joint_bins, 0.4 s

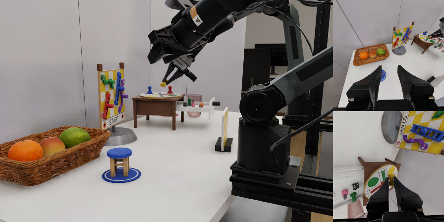R joints 26 102 -70 -25 24 -73, 438 -127 189, 63 16 -76, 65 44 62, 12. L joints 10 38 -28 -35 35 43, 233 271 278, 82 -20 -54, -24 -97 0, 40. Camera -123 877 282, 48 -86 -18, -87 -49 0

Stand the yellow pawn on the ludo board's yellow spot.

137 141 111 91 146 110 18 128 128 128 128 128 128 102
